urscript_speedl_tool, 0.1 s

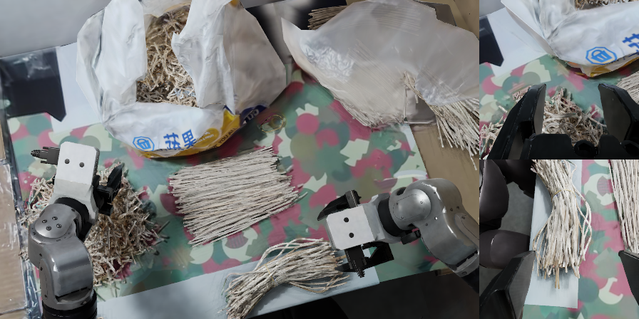R 131 883 120, -56 81 -17, -29 0 96, 69. L -196 869 225, 19 67 72, 97 0 -26, 42. Camera 989, 0 97 26, 100 0 0

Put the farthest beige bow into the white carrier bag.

speedl(in_tool([0.000, 0.000, 0.000, 0.00, 0.00, 0.00]), a=5) # right
rq_move(39) # right
speedl(in_tool([-0.096, -0.063, -0.055, 0.11, -0.27, -0.14]), a=5) # left
rq_move(100) # left
